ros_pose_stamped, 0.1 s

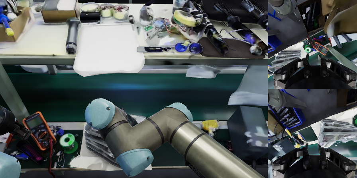R 377 -47 289, 32 -35 -88, 45 87 -19, 41. L 360 358 351, 35 -1 -94, 45 88 16, 41. Camera -4 -4 952, 68 -3 -73, -2 -100 2
right_pose: {position: {x: 0.3766, y: -0.0469, z: 0.2887}, orientation: {x: 0.208, y: 0.947, z: -0.143, w: 0.199}}
right_gripper: {position: 0.0406}
left_pose: {position: {x: 0.3603, y: 0.3583, z: 0.3510}, orientation: {x: 0.242, y: 0.954, z: 0.040, w: 0.171}}
left_gripper: {position: 0.0415}

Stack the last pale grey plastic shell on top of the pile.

right_pose: {position: {x: 0.3744, y: -0.0490, z: 0.2908}, orientation: {x: 0.208, y: 0.947, z: -0.143, w: 0.198}}
right_gripper: {position: 0.0411}
left_pose: {position: {x: 0.3603, y: 0.3584, z: 0.3509}, orientation: {x: 0.242, y: 0.954, z: 0.041, w: 0.171}}
left_gripper: {position: 0.0413}
